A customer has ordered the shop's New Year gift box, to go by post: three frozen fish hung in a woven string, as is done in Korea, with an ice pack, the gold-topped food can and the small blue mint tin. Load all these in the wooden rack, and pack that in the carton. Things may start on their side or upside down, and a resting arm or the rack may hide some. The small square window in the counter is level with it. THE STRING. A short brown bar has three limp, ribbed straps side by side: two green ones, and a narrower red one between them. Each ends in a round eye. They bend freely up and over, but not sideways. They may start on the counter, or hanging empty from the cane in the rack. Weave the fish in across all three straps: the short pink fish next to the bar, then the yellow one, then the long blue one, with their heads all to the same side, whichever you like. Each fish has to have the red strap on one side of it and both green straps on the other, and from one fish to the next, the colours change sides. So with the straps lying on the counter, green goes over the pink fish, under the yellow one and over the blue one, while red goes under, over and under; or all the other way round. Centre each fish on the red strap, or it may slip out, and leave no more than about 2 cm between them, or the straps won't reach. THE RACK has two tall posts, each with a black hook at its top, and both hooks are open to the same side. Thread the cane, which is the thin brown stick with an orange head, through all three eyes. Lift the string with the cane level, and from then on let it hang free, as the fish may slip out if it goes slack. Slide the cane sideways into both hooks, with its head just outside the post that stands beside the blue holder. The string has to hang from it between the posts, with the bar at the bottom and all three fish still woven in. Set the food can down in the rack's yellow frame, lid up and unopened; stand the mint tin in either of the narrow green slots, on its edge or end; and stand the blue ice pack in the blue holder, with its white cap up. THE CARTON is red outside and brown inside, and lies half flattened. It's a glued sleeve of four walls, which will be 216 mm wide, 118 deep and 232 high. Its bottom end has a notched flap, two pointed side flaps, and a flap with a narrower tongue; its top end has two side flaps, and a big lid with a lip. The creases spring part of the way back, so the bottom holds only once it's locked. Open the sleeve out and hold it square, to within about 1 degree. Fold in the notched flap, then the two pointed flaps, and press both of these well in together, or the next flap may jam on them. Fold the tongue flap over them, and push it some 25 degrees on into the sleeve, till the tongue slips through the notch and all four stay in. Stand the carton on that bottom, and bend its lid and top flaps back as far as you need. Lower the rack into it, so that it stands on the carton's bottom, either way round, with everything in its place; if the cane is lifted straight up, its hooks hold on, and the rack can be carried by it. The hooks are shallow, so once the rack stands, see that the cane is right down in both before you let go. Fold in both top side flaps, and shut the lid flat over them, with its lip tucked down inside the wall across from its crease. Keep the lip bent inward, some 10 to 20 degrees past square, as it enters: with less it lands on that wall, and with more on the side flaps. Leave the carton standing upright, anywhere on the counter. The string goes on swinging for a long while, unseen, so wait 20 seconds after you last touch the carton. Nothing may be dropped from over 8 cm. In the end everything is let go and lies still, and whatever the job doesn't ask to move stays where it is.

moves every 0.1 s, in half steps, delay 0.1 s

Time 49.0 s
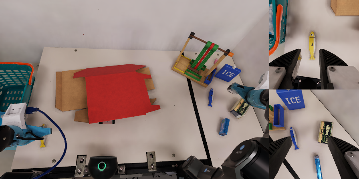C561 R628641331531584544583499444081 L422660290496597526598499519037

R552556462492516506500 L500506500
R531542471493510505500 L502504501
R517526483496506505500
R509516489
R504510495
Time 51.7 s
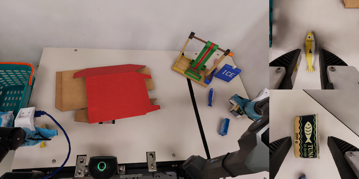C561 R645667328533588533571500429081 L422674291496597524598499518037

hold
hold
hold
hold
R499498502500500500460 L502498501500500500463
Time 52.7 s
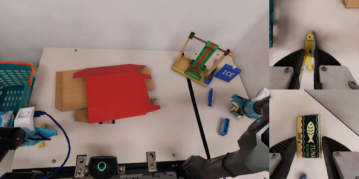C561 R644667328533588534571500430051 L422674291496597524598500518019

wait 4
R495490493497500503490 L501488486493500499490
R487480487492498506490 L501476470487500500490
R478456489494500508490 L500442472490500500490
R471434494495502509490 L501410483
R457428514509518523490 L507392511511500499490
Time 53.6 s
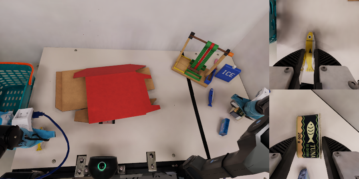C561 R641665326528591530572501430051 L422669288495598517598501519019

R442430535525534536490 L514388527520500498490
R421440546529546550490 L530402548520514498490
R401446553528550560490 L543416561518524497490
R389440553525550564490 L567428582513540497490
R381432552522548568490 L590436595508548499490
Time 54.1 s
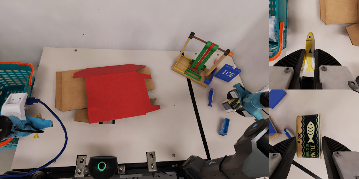C561 R629658331510594533552524418051 L425651296498596529599499512019

R379422553519546568490 L617446597506554499490
R376414556518544569490 L635454594505554497490
R381424562518542572490 L650464580505552497490
R386436569518540572490 L658468569507550495490
R389462569514536577490 L667476552505548494490
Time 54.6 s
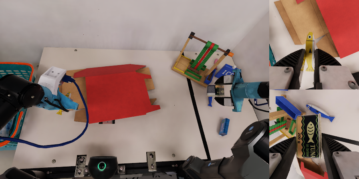C561 R603646342476586545500547412051 L451641316508595530596500472019

R388486563509534580490 L670482539505548494490
R394506553502534585490 L674488522505546494490
R404514550498536584490 L677494509505544494490
R419512547495538579490 L675498492504542493490
R431510546492540576490 L674502481504542493490
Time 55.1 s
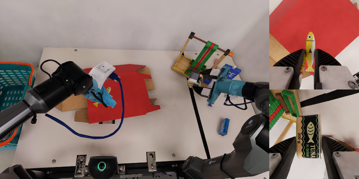C561 R582647353449565557454535418051 L485641323519595527581500442019

R445510535489536566490 L671506465504542493490
R453512526487532559490 L668510454504542493490
R466508513488522542490 L663514441504540493490
R472506505491512529490 L660516430502538491490
R480496502496506517490 L639520426501536493490
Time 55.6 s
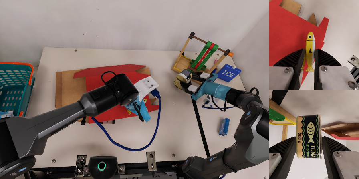C561 R572654357441551563429506430051 L519647315527594521560500420019

R486488501501502511490 L621522423502534494490
R490484502502500510490 L588534438499524502490
R490482502504500508490 L566546448494516508490
R490482502504500508490 L541556469493508512490
R490482502504500508490 L520564483492504516490
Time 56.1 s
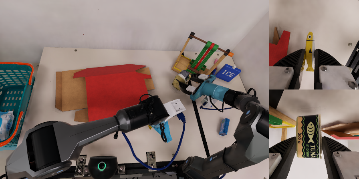C561 R571655357441551563428503431051 L540657303528595514544501410019

R492482504504500508490 L508548491493500512490
R490482502504500508490 L507530495495500506490
R490482502504500508490 L505506497
R490484502504500508490 L505490497
R490484500502498507490 L505484497
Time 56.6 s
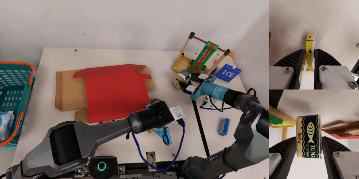C561 R571655357441550564428502431051 L541668301520597510542501409019

R490486500502498507490 L505484497
R490486500502498507490 L505484497
R490486500503498505490 L505484497
R490486500503498505490 L505482497
R490486500503498505490 L505484497
R490486500502498507490 L505484497
R490486500502498507490 L505486497
R490486500503498505490 L505486497
R493488499 L504486495
R493488499 L504488495
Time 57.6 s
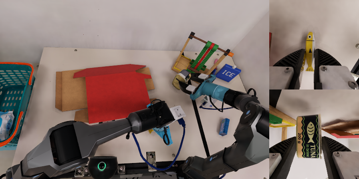C561 R571654357441549564427502431051 L541668302520597511542501409019

R493488499 L504488495
R493488499 L502488494
R492488501 L502488494
R492488501 L502488494
R494490501 L502488494
R496492499 L504488495
R496492499 L501490496
R494492501 L503490497
R494492501 L503490497
R497492500 L503490497
R497492500 L501492496
R496492499 L500492497
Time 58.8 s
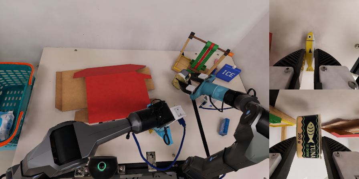C561 R571654357440548564427501431051 L541667302521597510543501409019

R494492501 L500492497
R494492501 L501492496
R497492500 L503492497
R497492500 L500492497
R497492500 L500492497
R494492501 L501492496
R496498502 L504498498
R499508504503502503490 L510504500501500496490
R500520503 L510516500
R500532503 L508528499
R500534500500498500490 L500534497500500500490
R498532499 L494536495497500503490
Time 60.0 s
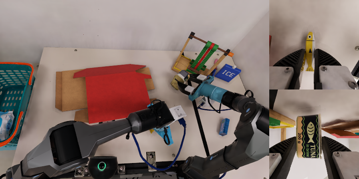C561 R570657358439546565427500431051 L542669302523597511542500409019

R500520500 L494526495
R500512500 L498518496
R502504501 L500510497
L500508497
L500510497
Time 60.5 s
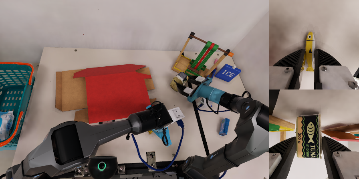C561 R570659358439547564428501431051 L541672302521597510542500409019

L500510497
L500508497
L500508497
L500508497
L500508497
L500508497
L500508497
L500506497
hold
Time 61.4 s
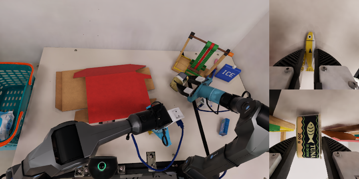C561 R570660358439547564428501431051 L541672301521597510543500410019

hold
hold
hold
R500500500500500500520 L500502500500500500514
R498500499500500500520 L500500500500500500514
R500500500500500500516 L500500500500500500512
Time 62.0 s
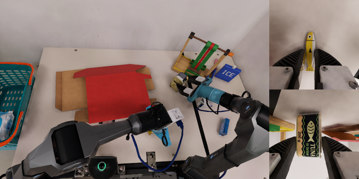C561 R570660358439547565427501431060 L541673301521597510542500409025

R500504497
R500504497
R500504497
R501504496
R501504496
R500506497
R500506497
R501506496
R501506496
R501506496
R501506496
R501506496
R500504497
R498504496
R500504497
R500504497
R500504497
R502496481497496497500 L489488494499500504500
R506488468495492496500 L479476491496500507500
R519470448494494495500 L479442491497500503500
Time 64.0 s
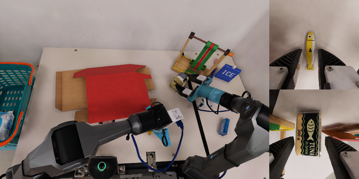C561 R570659357439546564428501430069 L541673301520597510542500409032

R537456437494498492500 L485408496501500496500
R536462441498488475505 L491380511510498475532
R526478449500474459505 L491370524519496458532
R518488463511452434509 L460386527520494457540
R515488473519436417506 L433406528519494458532
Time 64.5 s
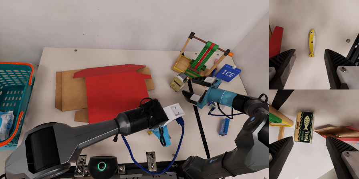C561 R575652347440556557437511423075 L537656300530594514543499410066

R509488479524422411500 L408438517513494472519
R508490484526416412500 L397460508507494482506
R513488490530408408500 L389472509499496492500
R518484497532398402500 L384476515491498498500
R516478506539392400500 L369474527491502495500
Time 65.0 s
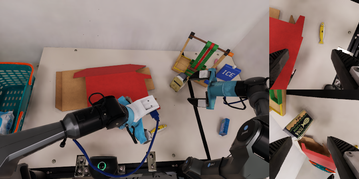C561 R575650342452580536507545411079 L517646302543588519546497411092

R515476513543388401500 L355476528492504494500
R511476515542386405500 L348478517499508486500
R509474518538384407500 L350476506505510481500
R507472519534384409500 L366486496517512480500
R508470522531384412500 L380496491524512481500
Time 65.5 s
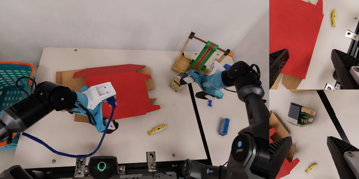C561 R574647341480594529589529466079 L487642307551585516544490411092

R505472522526382412500 L394514490519516493500
R501478521519382412500 L402526487512518502500
R498482519511392418500 L397542493506522505500
R496482520507400423500 L392552499505522504500
R496480523503400422500 L400552498507522501500
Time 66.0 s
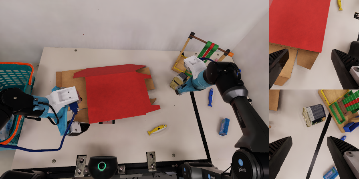C561 R571645343508594533585477547079 L463646308555581520536499407092

R494480526499396419500 L410550496507520498500
R493482528493400421500 L433538494507514495500
R491484526488406423500 L454528493505510497500
R488490527483408421500 L478514492503506497500
R487492528476404416500 L495506491498504496500
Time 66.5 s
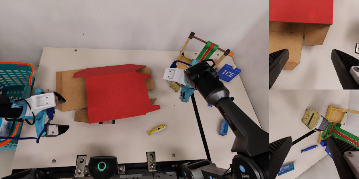C561 R568643346529586541514454587079 L446655309556580521527506404092

R485496527471408416500 L504502493497502495500
R484500526468414419500 L505500491497502495500
R482502524471428432500 L506500492497502495500
R481502523475438443500 L505502491494502495500
R481502520482456462500 L506502489494502495500
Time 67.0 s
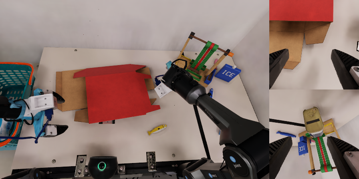C561 R564644349545576546443485581079 L445655309556580521526507404092

R483500517489468475500 L506500489494500495500
R489498514496482486500 L505500491495500496500
R493494512501490493500 L505500491495502496500
R495494512503494497500 L505500491497502495500
R498494512 L505500491497502495500
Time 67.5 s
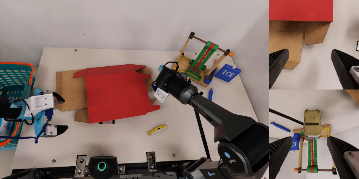C561 R562645350547574548430499571079 L445655309556580521526507404092

R498494512 L505500491495502496500
R498494512 L508500491495500496500
R498494512 L508500491494500495500
R498494512 L505500491495500496500
R498494512 L505500491495500496500
R497494510 L505500491495500496500
R495496509 L505500491495500496500
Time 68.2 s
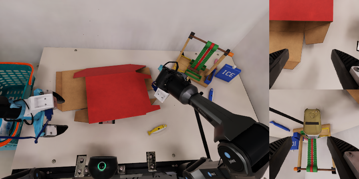C561 R562644350548573548429500570079 L445655309556580521526507404092

R495498506 L505500491495500496500
R495498506 L506500492495502496500
R496498505 L505500494
R496498505
R496498505
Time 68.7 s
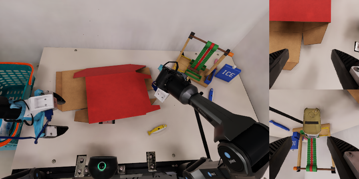C561 R562644351548573549429500570079 L446655308557580519525506403092

R496498505
R498498506
R496500505
R497500503
R497500503
hold
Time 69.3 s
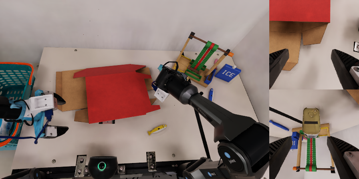C561 R562644351547573549428499570079 L446655307558580518525505403092

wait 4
R499506514503498500500
R500512526504494501500
R508528535507494501500
R516544537506496499500
R530552527
R536552519498504499500
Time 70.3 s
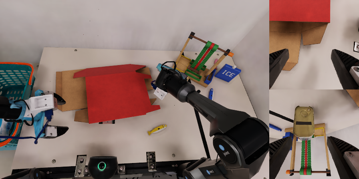C561 R562649357545571554425497566079 L446655307558580518525505403092

R535540508496506499500
R531532500496508499500
R521522494496506499500
R514512493
R511508493
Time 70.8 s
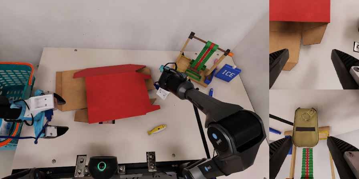C561 R566655360547571552426499568079 L446655307558580518525505403092

R509508492
R508506494
R508506494
R509506492
R509506492
R508506494
R509506492
R509506492
R508506494
R508506494
R508506494
R508506494
R508506494
R508506494
R505504494
R503502497
hold
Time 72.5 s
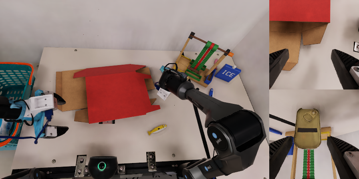C561 R567655359547572551427499568079 L446655307558580518525505403092

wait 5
R501502498500502500460
R501502498500502500460
R501500498500500500460
R501500498500500500460
R501500498500500500460
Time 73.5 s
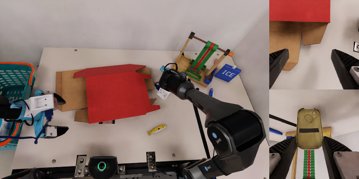C561 R568656359548572551427499569053 L446655307558580518525505403092

R501500498500500500460
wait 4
R502488491497502500490
R507474482497504500490
R504454485503508505490
R499436494512512510490
R495440512534532528490
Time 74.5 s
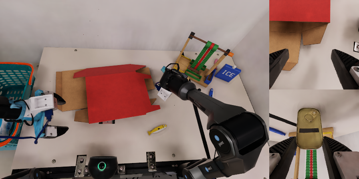C561 R568654357548573549429499571053 L446655307558580518525505403092

R491452524551552545490
R490466528562568559490
R490474534567574566490
R492476535569576570490
R493480533569576570490
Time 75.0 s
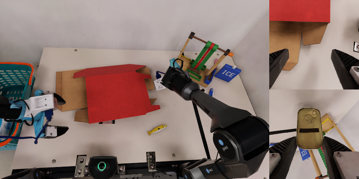C561 R568650359545572553470457585053 L446655307558580518525505403092

R496484530566576570490
R494484529565576572490
R494486529564576574490
R493488530562576575490
R493490530560574575490
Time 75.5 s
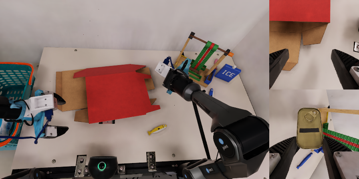C561 R568651363543570558543428555053 L446655307558580518525505403092

R494490532560574575490
R494488529561574577490
R494488529560574578490
R494488529557572578490
R496488530556572577490
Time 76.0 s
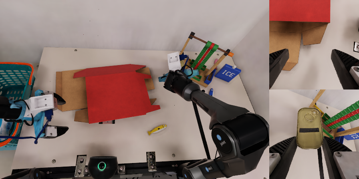C561 R568652366539568562589456491053 L446655307558580518525505403092

R500490534546560567490
R503490537539550556490
R513488550526528534490
R519482562517514517490
R524476572512502505490
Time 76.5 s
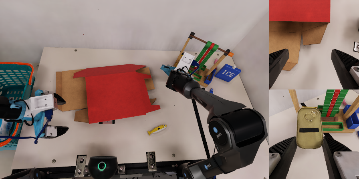C561 R570656370537568563587499450053 L446655307558580518525505403092

R525474573510500500490
R527474574508498499490
R528474573507498498490
R524474562507496498490
R519472549507496495490
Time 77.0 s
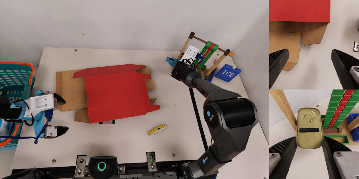C561 R577657382538568563585500448053 L446655307558580518525505403092

R508472535507496495490
R500470526507498498490
R495468522508498499490
R496468520508498499490
R495468519508498499490
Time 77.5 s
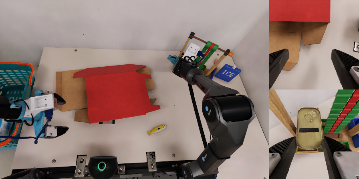C561 R579657385539567563586499448053 L446655307558580518525505403092

R496468517508498499490
R496468517508498499490
R495468519508498499490
R496468517507498498490
R496468517507498498490
R496468517508498499490
R496468517508498499490
R496468517508498499490
R496468517507498498490
R496468517507498498490
R496468517508498499490
R496470517508498499490
R496470517508498499490
R496468517507498498490
R496470517507498498490
R496468517507498498490
R496468517508498499490
R496468517508498499490
R496468517508498499490
R496468517507498498490
R496468517507498498490
R496468517508498499490
R497468516508498499490
R497468516507498501490
R494468516507498498490
R494468516507498498490
R494468516508498499490
R494468516508498499490
R494468516508498499490
R494468516508498499490
R494468516507498498490
R494468516507498498490
R494468516507496498490
R494468516508498499490
R492468519508498499490
R491470521508498499490
R487470523507498498490
R484470526508498499490
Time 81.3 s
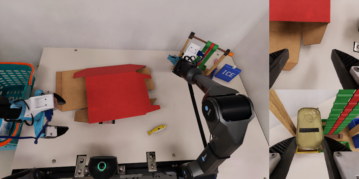C561 R579658386539568563586499448053 L446655307558580518525505403092

R487468523508498499490
R488470518508498499490
R490468518508498499490
R492468516508498499490
R492468516507498498490
R492468516507498498490
R492468516507498498490
R492468516508498499490
R492468516508498499490
R492468516507498498490
R492468516507498498490
R492468516507498498490
R492468516508498499490
R487472515508498499490
R482474516506498499490
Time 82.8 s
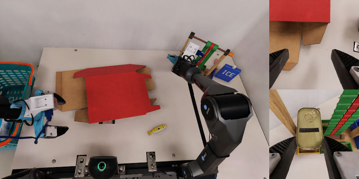C561 R579658387539567563586499448053 L446655307558580518525505403092

R483474517507498498490
R486472517507498498490
R490470515508498499490
R493468515508498499490
R493468515507498498490
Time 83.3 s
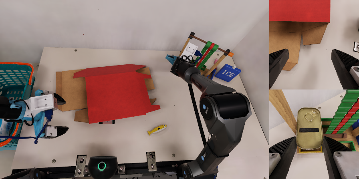C561 R578659387538568563586499448053 L446655307558580518525505403092

R493468515507498498490
R493466515507498498490
R493466515507498498490
R493468515507498498490
R493468515507498498490
R493466515508498499490
R493466515508498499490
R493468515507498498490
R492472516506498499490
R492478516505500504490
R493482515502500504490
R494486516500498503490
R495486512
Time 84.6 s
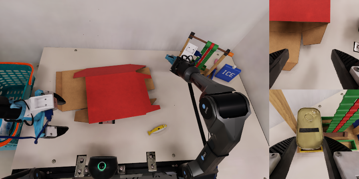C561 R577660386538569561585500448053 L446655307558580518525505403092

R498486509500498500490
R499488507
R500492503
R499492504
R499492504
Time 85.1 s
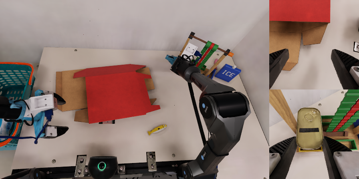C561 R577660386537570560585499448053 L446655307558580518525505403092

R500490503
R500490503
R500492503
R500492503
R500490503
R500490503
R500490503
R500492503
R500492503
R500492503
R500492503
R500492503500500500514
R500492503500500500512
R499492504500500500509
R498492506
R498490506
